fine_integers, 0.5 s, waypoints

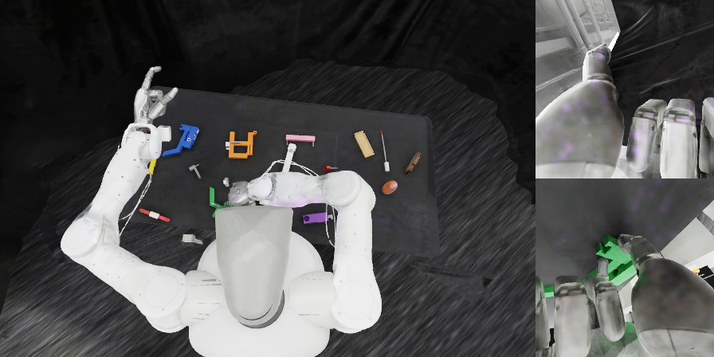R 308 100 13, -16 7 -98, -39 -92 0, 27, tips -45 -78 198, -43 -113 199, -24 -78 98, -3 -82 92, 18 -87 80. L 630 296 384, 60 -79 15, 80 57 -19, 95, tips -58 42 199, -60 154 197, -25 75 101, -5 78 96, 15 80 86. Camera 42 -27 1288, 30 1 -96, 2 -100 -1
30807,9992,1327,-30301,6174,2674,2747,-4455,-7781,19795,-4326,-11333,19872,-2362,-7800,9815,-266,-8165,9180,1753,-8666,8024,63014,29571,38362,5287,13829,-9131,9494,-5837,4202,19860,-6029,15395,19706,-2543,7491,10054,-518,7760,9597,1518,8047,8572

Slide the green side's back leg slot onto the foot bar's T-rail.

30820,9943,2114,-30323,6169,2667,0,-4292,-8053,19686,-4205,-10975,19755,-2362,-7800,9815,-267,-8167,9178,1753,-8666,8024,63005,29567,38343,5286,13829,-9120,9500,-5838,4198,19859,-6029,15395,19706,-2544,7492,10053,-518,7760,9597,1516,8051,8569
